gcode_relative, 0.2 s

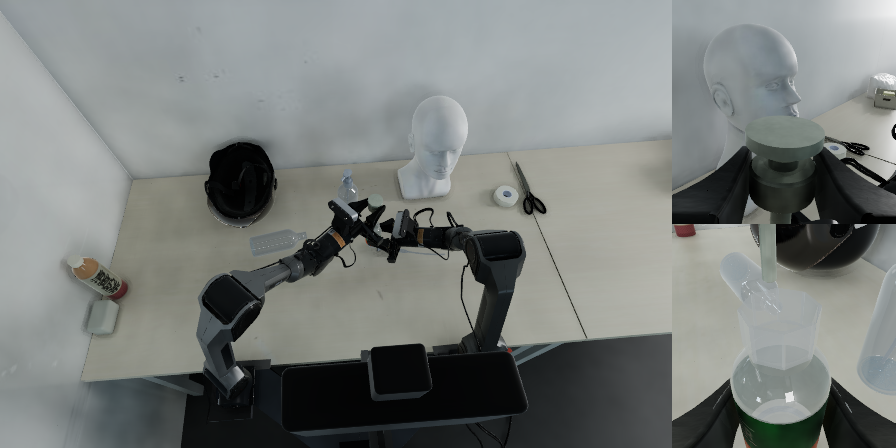R 362 -94 110, 32 88 -34, 94 -34 -2, 45. L 362 -88 266, 64 -77 1, -77 -64 0, 34. Camera -161 33 1050, 52 -2 -85, -7 -100 -2

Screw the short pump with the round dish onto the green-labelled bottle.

T1 G91 G1 X0.0 Y0.0 Z0.0 A0.0 B0.0 C0.0 S39.0
T2 G91 G1 X1.2 Y-2.6 Z-14.0 A0.0 B0.0 C0.0 S28.4
